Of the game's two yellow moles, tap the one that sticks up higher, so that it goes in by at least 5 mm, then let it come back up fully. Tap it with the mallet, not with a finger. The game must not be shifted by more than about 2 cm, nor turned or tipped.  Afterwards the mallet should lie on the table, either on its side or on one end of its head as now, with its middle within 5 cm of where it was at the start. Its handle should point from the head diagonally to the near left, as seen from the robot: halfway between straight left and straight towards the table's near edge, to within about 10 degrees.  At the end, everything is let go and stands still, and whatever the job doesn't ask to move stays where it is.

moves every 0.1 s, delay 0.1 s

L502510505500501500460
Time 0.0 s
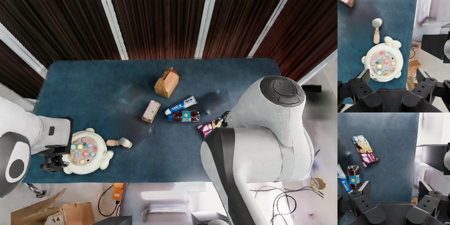C566 R549648283499600500504500400085e556565164 L421646276499600502509502400085e431565157

L505520510500502500460
L508530516500503500460
L509531517500503500470
L507528516500502499480
L507528515500502499490
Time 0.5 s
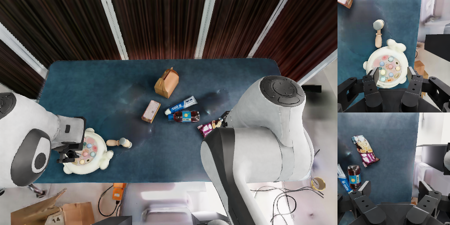C566 R549648283499600500504500400085e556565164 L424658282499600501505501400048e430561166

L507530516500503500500
L508529515500503500500
L508529515500503500500
L507528516500503499500
L508528516
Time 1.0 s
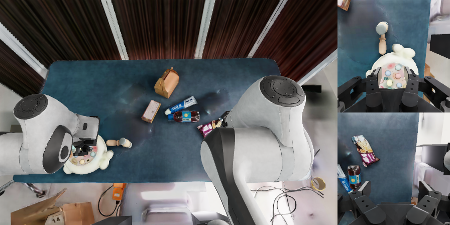C566 R549648283499600500504500400085e556565164 L427674289499600501499501400042e429557183

L507529516500502500500
L507529514500503500500
L506527513499503500500
L503516509
L503512507
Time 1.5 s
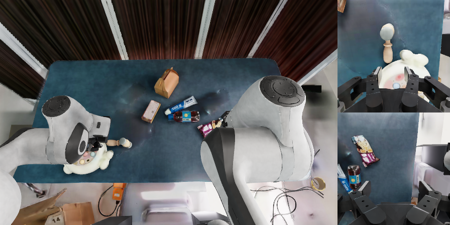C566 R549648283499600500504500400085e556565164 L430688296499600500495500400042e429557200

L503512505501501500500
L503516505
L502513504500502500500
L501508504
L501506504
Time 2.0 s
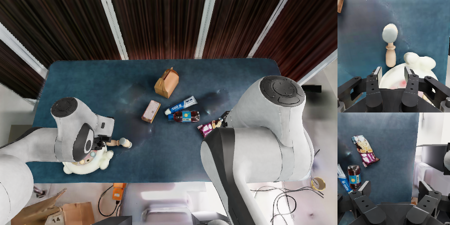C566 R549648283499600500504500400085e556565164 L431695298499600500493500400042e429558208

L501508504
L502508503
L502507503
L501506503500501500500
L500503502
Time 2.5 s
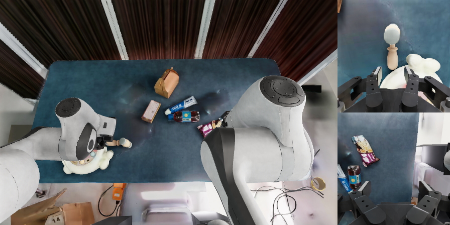C566 R549648283499600500504500400085e556565164 L432698299500600500492500400042e430559212

hold
hold
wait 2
L501513501
L502525502
L502532502
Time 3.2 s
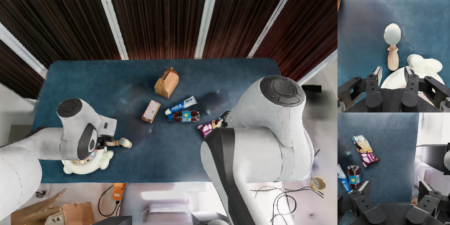C566 R549648283499600500504500400085e556565164 L432701300500600500491500400042e430559215

L502526502
L501517502
L501514501
L501513501
L500511501
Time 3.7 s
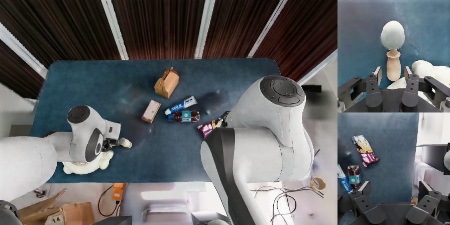C566 R549648283499600500504500400085e556565164 L433713300500600500491500400042e430563226

L500508501
L500507501
L500507501
L500508501
L500508501
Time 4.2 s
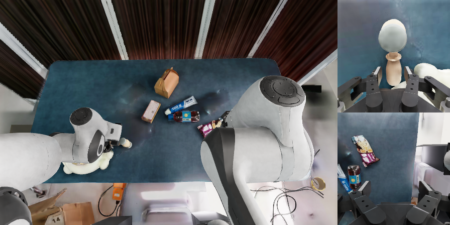C566 R549648283499600500504500400085e556565164 L433717300500600500491500400042e430565230

L500504501
hold
hold
hold
hold
L500500499500500500460
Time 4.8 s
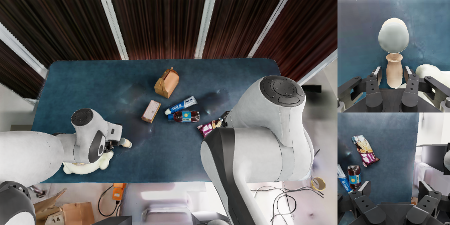C566 R549648283499600500504500400085e556565164 L433718300500600500491500400042e430566231

L500500499500500500460
L500500499500500500461
L500500500500500500470
L500500500500500500473
L500500500500500500473
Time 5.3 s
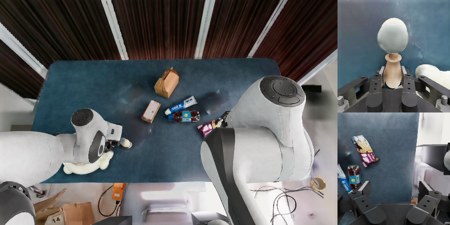C566 R549648283499600500504500400085e556565164 L433718300500600500491500400027e430565230

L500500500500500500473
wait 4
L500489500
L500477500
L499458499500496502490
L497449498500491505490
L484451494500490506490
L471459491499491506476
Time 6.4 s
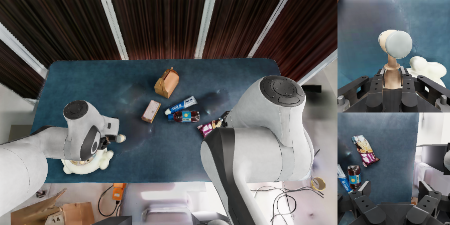C566 R549648283499600500504500400085e556565164 L431700300495600500500500400019e430560216

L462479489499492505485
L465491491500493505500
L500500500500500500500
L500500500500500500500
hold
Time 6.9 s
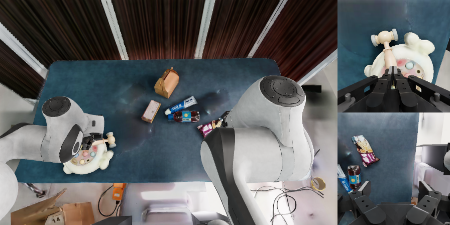C566 R549648283499600500504500400085e556565164 L420692297489599499510500400001e428557205

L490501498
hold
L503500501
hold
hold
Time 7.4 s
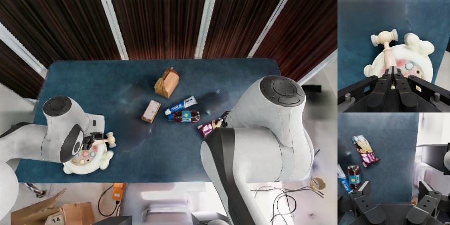C566 R549648283499600500504500400085e556565164 L419692297489599499511500401001e428557205

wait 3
L501501501499498504540
L502502502498496508540
L504503505497494513540
L504504506497492514533
L503504505496492515524
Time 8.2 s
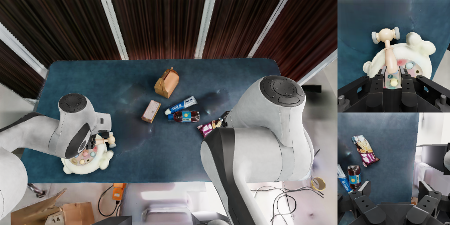C566 R549648283499600500504500400085e556565164 L420692297477597494518499402027e429558209

L502504505496493514514
L501502504498496509505
L501502504499496508500
L500503501498494511500
L502503503497496510500
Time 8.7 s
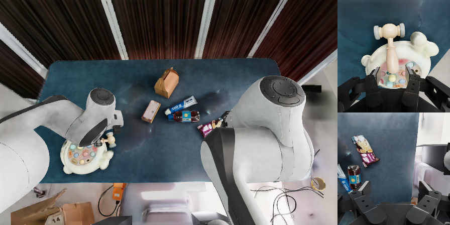C566 R549648283499600500504500400085e556565164 L421694299459590486529499404046e431560218

L504504505498496509500
L499503504498494511500
L500502503498496509500
L504502503499499504500
L498498500
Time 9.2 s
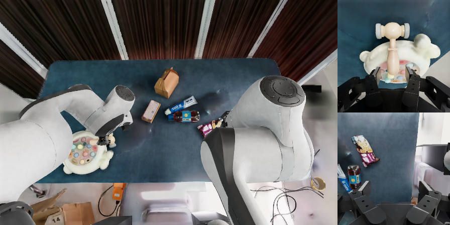C566 R549648283499600500504500400085e556565164 L423696300447582479536499407046e434564228

L495497499
hold
hold
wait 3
L495508498
L490515496
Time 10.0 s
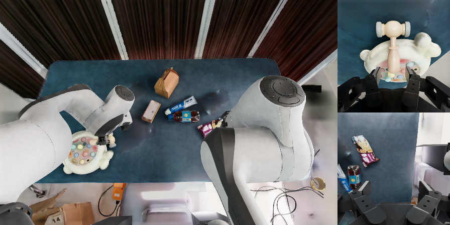C566 R549648283499600500504500400085e556565164 L422696300446582479537500407046e434564227

L489518496501500499500
L492513498
L494508499
L495507499
L495508499
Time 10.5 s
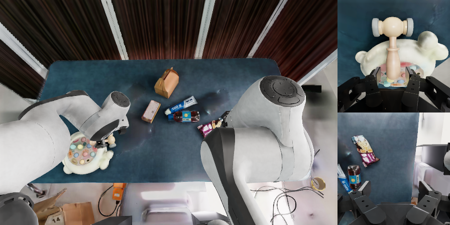C566 R549648283499600500504500400085e556565164 L417702298447582479536500407046e433565230

L496507499
L496506499
L496507499
L496506500
L498503500
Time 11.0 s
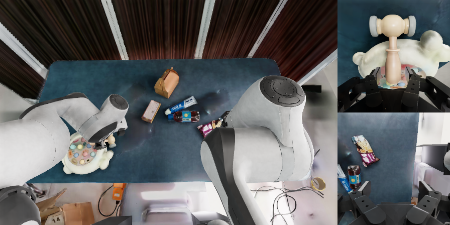C566 R549648283499600500504500400085e556565164 L415706298447582479537500407046e432566231

hold
hold
hold
L500500500500500500460
L500500500500500500460
L500500500500500500460
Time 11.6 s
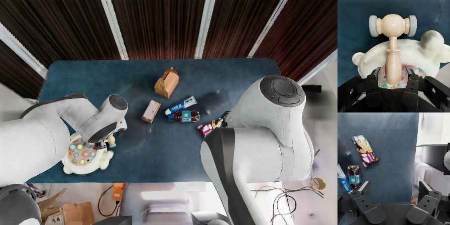C566 R549648283499600500504500400085e556565164 L415706298447582479537500407038e432566231

L500500500500500500467
L500500500500500500472
L500500500500500500473
L500500500500500500473
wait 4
L500491500
L500481500500499499490
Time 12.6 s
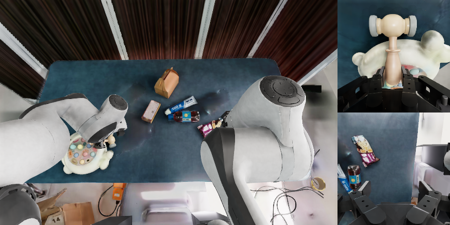C566 R549648283499600500504500400085e556565164 L415706298447582480536500407028e432565230

L498465499502499493490
L495457497504499488490
L482468491504498487490
L473484487503499488490
L477498490502499491490
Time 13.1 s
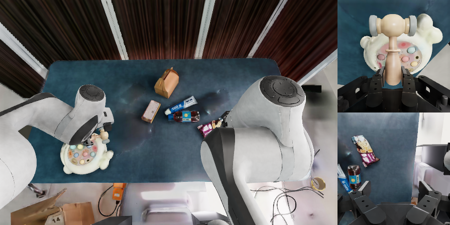C566 R549648283499600500504500400085e556565164 L410689296460590483539500408028e429559213

L477500491504499491490
L475501490504499490490
L473504489503499490490
L471506489503499491490
L477505492504500491490
